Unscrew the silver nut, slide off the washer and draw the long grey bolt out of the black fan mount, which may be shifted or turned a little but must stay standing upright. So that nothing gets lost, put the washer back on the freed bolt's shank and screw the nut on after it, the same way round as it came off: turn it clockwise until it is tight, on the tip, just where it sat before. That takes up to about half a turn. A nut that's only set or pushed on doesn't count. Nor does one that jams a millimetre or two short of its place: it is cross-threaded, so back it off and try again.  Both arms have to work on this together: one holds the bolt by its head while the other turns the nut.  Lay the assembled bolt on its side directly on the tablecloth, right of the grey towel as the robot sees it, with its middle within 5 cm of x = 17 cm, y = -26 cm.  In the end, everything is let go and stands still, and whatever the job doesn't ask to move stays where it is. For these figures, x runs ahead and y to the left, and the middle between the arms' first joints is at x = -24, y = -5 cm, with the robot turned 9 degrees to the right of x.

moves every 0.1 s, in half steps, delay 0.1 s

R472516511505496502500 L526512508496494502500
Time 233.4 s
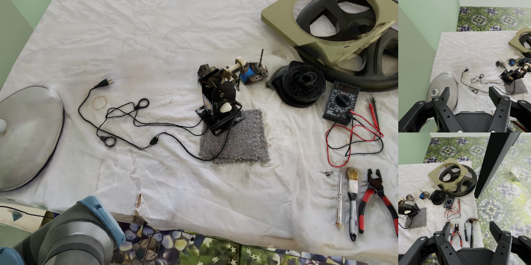C564 R625582308507588547599501483087 L409577341507586550599500486088

R444530522513492505500 L551524516491488504500
R405552538522486510495 L588542527485482505500
R388560544527484510495 L602550534481478507500
R373568549529482511491 L617556538479476508492
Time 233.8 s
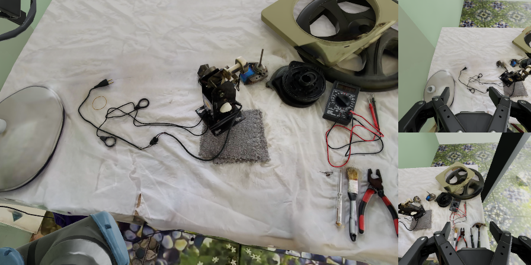C564 R614589313501584555599506489085 L420582345501590544600502494088

R373566549529482511495 L614554537480476509492
R375568550530482512491 L616554536480476509488
R375568550529482511495 L616554536480474509500
R374568548529482511490 L616554536479474508492
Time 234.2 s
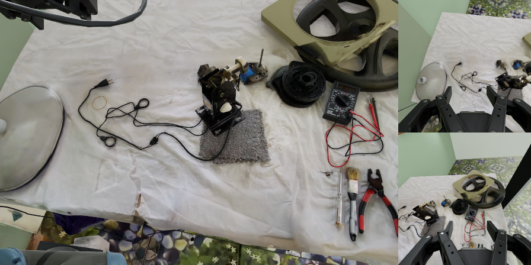C564 R590601322488571569599514503076 L441593351490594531599508509078

R373568549527482511495 L616554536479474508500
R374568548527482511491 L614554537479476508492
R374570548527482511495 L616556536480476509500
R374570548528482509491 L615556534480476509492
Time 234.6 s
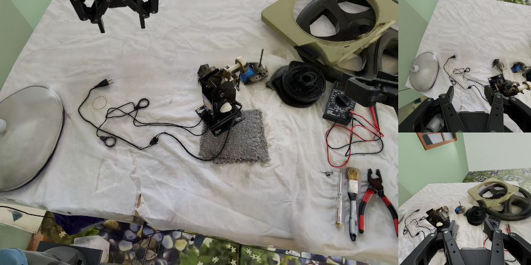C564 R567613332475556579597520517066 L463603358481597516596515523070

R374572548528482509495 L615556534479474508500
R374572546528482509490 L616556536479474508492
R374574542529480511495 L616556536479476508500
R372574524529480511491 L606570528478476510493
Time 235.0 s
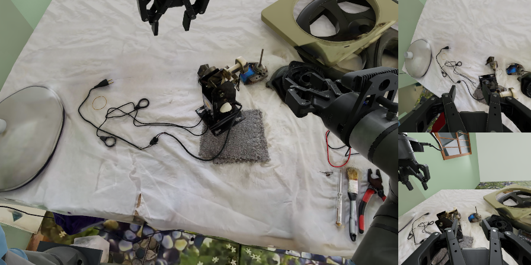C564 R543626340462538584592521532056 L484613365475597499590524536062

R373578507529480511495 L593584518477474508500
R372580487532482512491 L563610502477472508493
R373582480532480512495 L539624488479472508495
R422554484519488507495 L514584487487484506500
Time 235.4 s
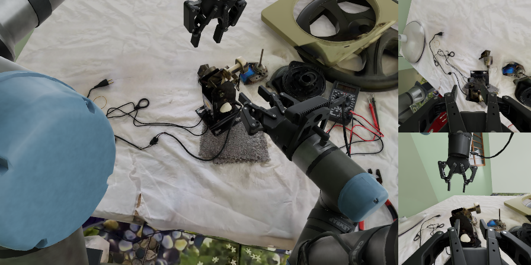C564 R520640341449518584586520548047 L500629367471594481582535546055

R468524493507494501500 L506536493495494503500
hold
hold
hold
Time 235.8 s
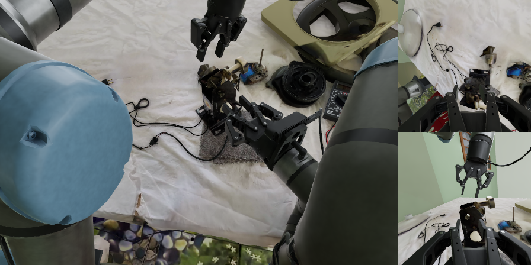C564 R513645340446512583583518552044 L501637366470592476579538549052

hold
R489502510501502502489 L496520486498500501484
R479504516502502504489 L494540472498502501484
R475504523502502504482 L493550470500502500474
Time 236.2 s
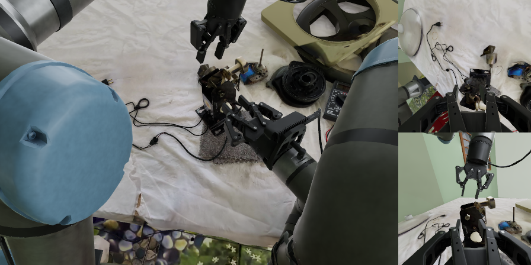C564 R512645341446512583584519552039 L500639365470592475579539548045

R482506522501500502492 L492544477502500499489
R488504521501500502487 L492532488500500500486
R491506518503500501494 L494520492500500500495
R492504515503500501494 L496508497500500500494
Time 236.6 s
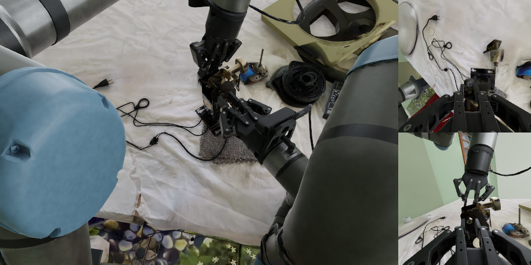C564 R508646344446510583583519552023 L499647361470592475579539548024

R494502511 L497506499
R495500509 L498500501502500499478
R496502506 L498498501502500499479
R497500504 L498498501500500500480
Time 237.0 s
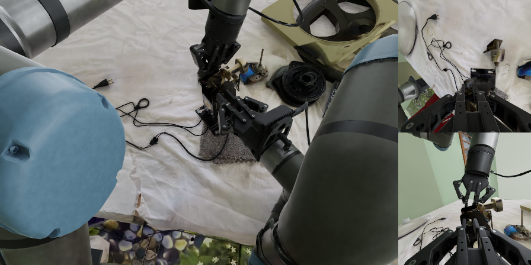C564 R507646346446509584583519552020 L499648360470592476579539548018

R501500502 L499498503500500500485
L499498503500500500485
L498500501500500500485
hold
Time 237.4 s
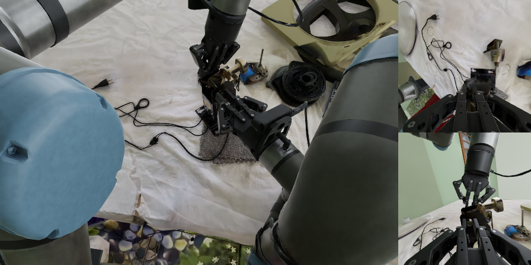C564 R507646347446509584583519552020 L498648360470592475579539548016

hold
R501500502
R499500503
R498500505
R497500504
R497500504
R497500504
R495500504
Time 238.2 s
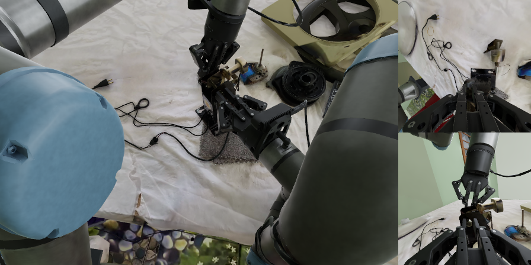C564 R507646347446509584583519552020 L498648360470592475579539548015

R497500504
R497500504
R498502505
R500500500
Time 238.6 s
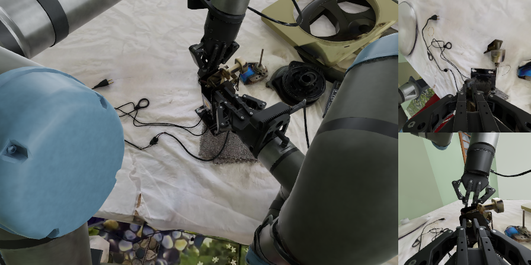C564 R506646348446509584583519552020 L498648360470592475579539548015

R500500500
R501500497 L503500496
hold
R500500500500500500480
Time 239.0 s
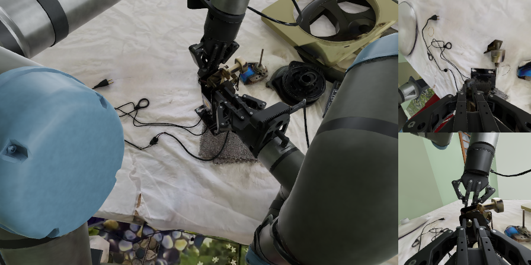C564 R507647348446509584583519552020 L498648360470592475579539548015

R499500503500500500480
R499498503500500500480
R499498503500500500486
R498498501500500500486
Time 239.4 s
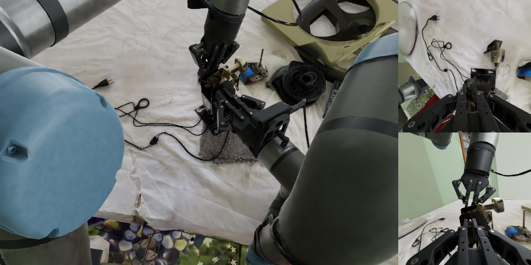C564 R506647348446509583583519552014 L498648361470592476579539548015

R498500501500500500486
hold
R500498500
R500498500
R500498500
R499500503
R499500503
R500500500514498482490
R502500499526496461490
R502500499547492430490
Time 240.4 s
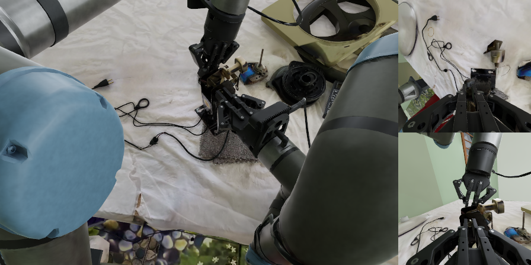C564 R506647348445509583584511554014 L498648361470592476579538548015

R502500499558490411490
R502500499567490398490
R502500499567490398490
R500498500561490408490
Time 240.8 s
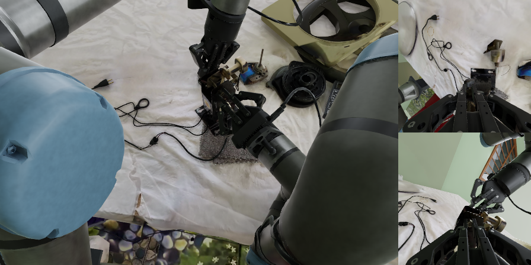C564 R507646348445509583568446550014 L498648360470592475579539548015

R500498500554490417490
R502498499534494446490
R504498498520498468490
R505498496507500490490
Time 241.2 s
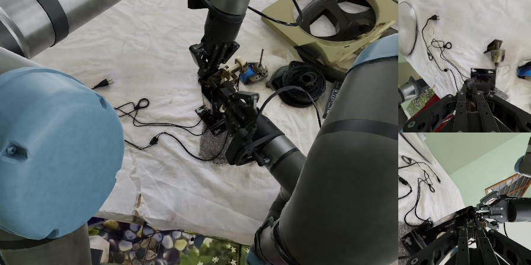C564 R507646347445509583531410531014 L498648360470592476579539548015

R506498493
R506498493
R506498493
R509498487
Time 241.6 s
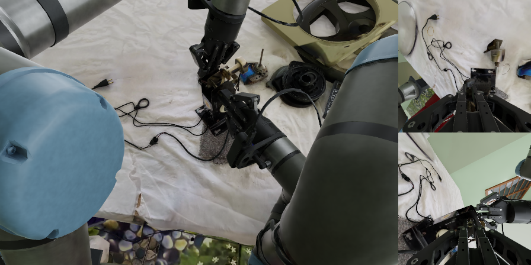C564 R507646346445509583528408529014 L498648360470592475579539548015

R513498481
R516496473
R516496473
R511496481
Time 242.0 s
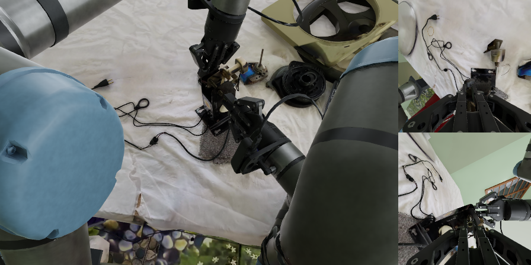C564 R510646343445509583528408529014 L498648360470592475579539548015

R504498494
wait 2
L498500505
L497498508
R499498498 L489498519
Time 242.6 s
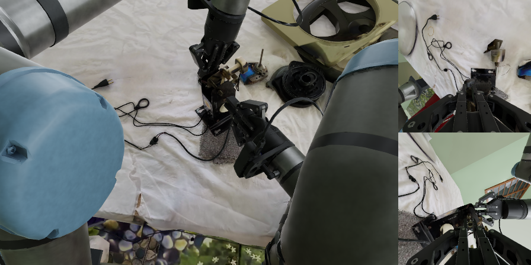C564 R511646341445509583528408529014 L498648360470592475579538548015

R499496498499502503490 L483502526
R499490498495504509490 L476504538
R499486498493504514490 L472504544
R499480498489506519490 L468504550
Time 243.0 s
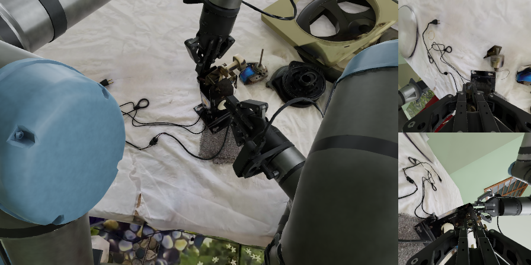C564 R511644341446509584532410530014 L495648365470592476579538548015

R497476499488508521490 L468504550
R497470499486510526490 L471502547
R496470497486510526490 L473500541
R496468497485510529490 L484478527
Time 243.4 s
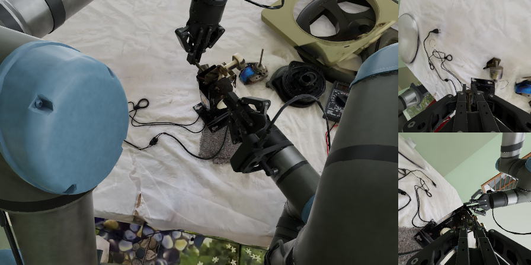C564 R510640341450508586546418535014 L489648374470592476579538548015

R496466497483512530490 L492458515
R496468497485512529490 L514434487500504500490
R496470497486510526490 L529422467500508500490
R496476497488508521490 L548438442500512500490
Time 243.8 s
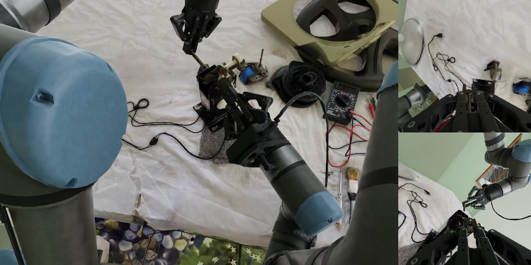C564 R510634340455508589563432538014 L489639375470592476579539547015

R499480498489506519490 L552462432500512500490
R499486498493504512490 L543488436500512500490
R500492500495504509490 L532492450500510500490
R499496498 L518498472500506500490
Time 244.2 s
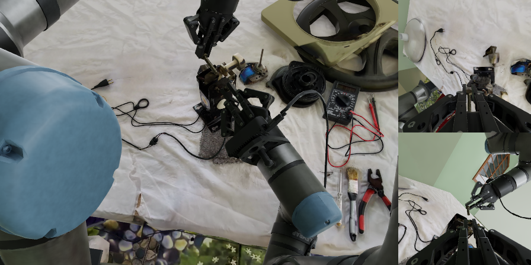C564 R510630340457508590571442539014 L497633364468592478583539541015

L512498483
L506500493
L503500496
hold
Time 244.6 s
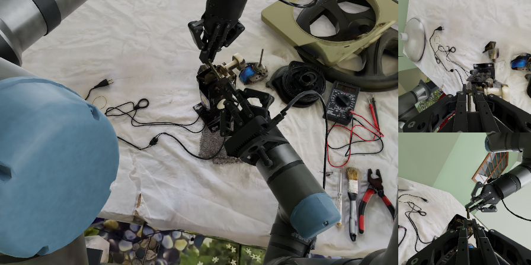C564 R510630340458508590572443539014 L499633361467592478583539539015

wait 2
R493504514
R487508528
R485508534
R488506526
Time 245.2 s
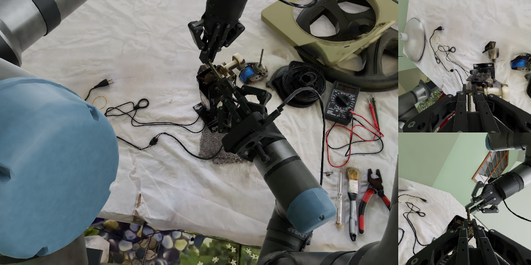C564 R509630342458508590572443539014 L499633361467592479583539539015

R493504514
R498504505
hold
hold
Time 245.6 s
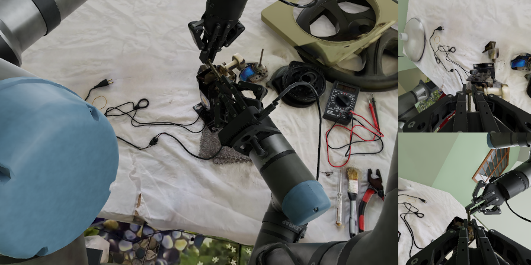C564 R507631345458508590572443539014 L499633361467592479583539539015

hold
R499502503498500505490
R498502505495500509490
R498502505484502532490
R497502504475502549490
R498500501468504568490
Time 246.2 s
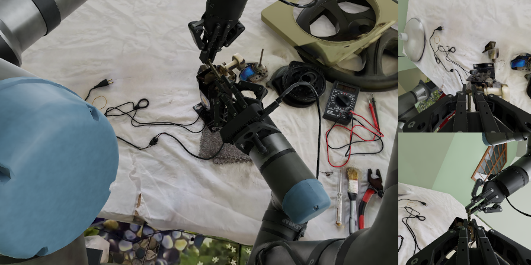C564 R507632346457509590579455542014 L499633361467592479583539539015

R498498501464504570490
R498498501461506578490
R499500503458504584490
R499498503457506591490
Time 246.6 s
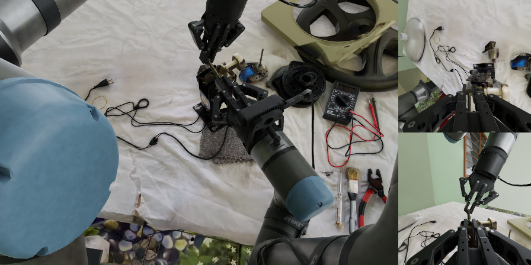C564 R507632346456509589590506544014 L499633361467592479583539539015

R497498504454506595490
R496498502452506595490
R496498502453506597490
R498500501471504560490
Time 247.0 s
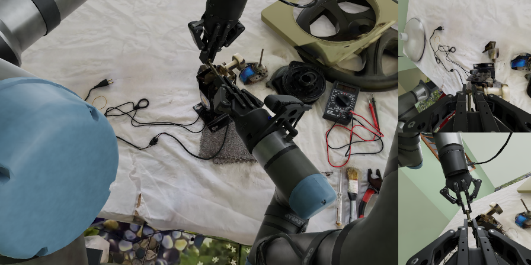C564 R506632346454508588568567529014 L499632361467592479583539539015

R498500501488502526490
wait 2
R497500504
R496500506499498503490
R496500506497498508490
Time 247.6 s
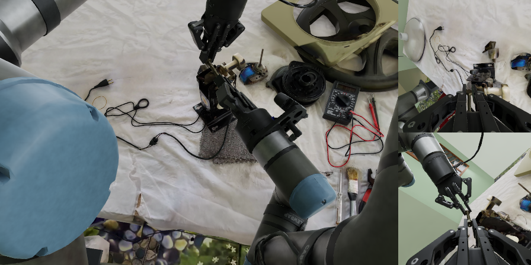C564 R506632347453508588554581522014 L499632361467592479583539539015

R499500503494500511490
R498500501490502520490
R498500501485502529490
R498498501482502537490
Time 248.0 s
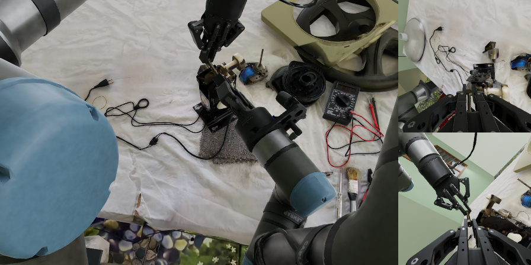C564 R506632347453507588547587518014 L499632361467592479583539539015

R500498500480502538490
R500498500477502546490
R500498500474502552490
R500498500466504569490
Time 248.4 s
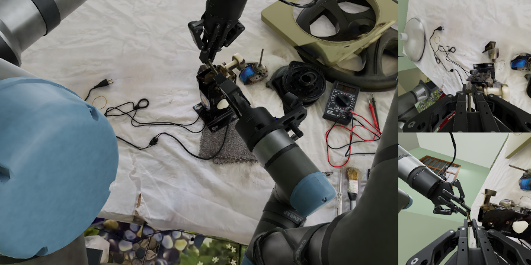C564 R506632347452507588526596507014 L499632361467592479583539539015

R500498500462506580490
R501498502458506586490
R500498500459506583490
R500498500467504566490
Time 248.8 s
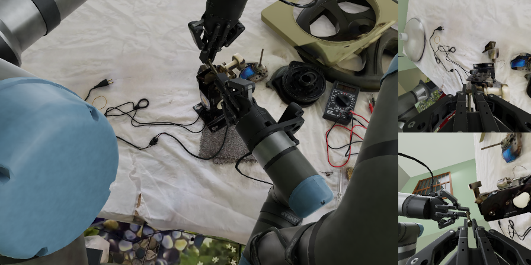C564 R506632347452504588473594480014 L499632361467592479583539539015

R500498500475504551490
R499500503482502537490
R499500503483502534490
R501500502485502534490
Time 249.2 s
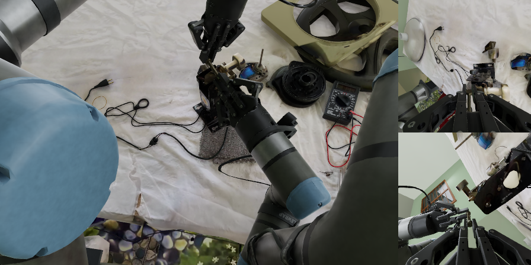C564 R505631347453503588444576467014 L499632361467592479583539539015

R500500500500500500490
R500500500500500500490
hold
R500500500495500509490
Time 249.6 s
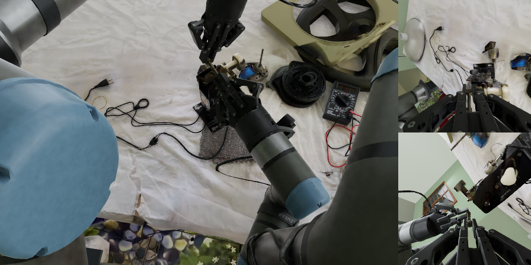C564 R505631347453503588439572465014 L499632361467592479583539539015

hold
hold
R500500500500500500516
R500500500500500500516
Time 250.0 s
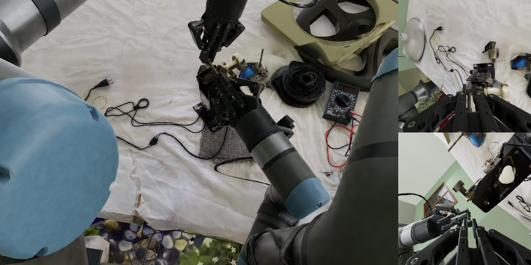C564 R505631347453503588438570465014 L499632361467592479583539539015

R501500497500500500516
R504500494500500500508
R517496466
R530494442
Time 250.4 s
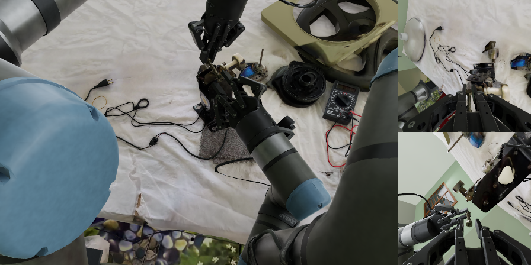C564 R506632346453503588438570464030 L499632361467592479583539539016

R539500422 L531498490505500496490
R539510422 L561496480507500490490
R533522429 L607492465510500484490
R529528440 L626486458511498481490
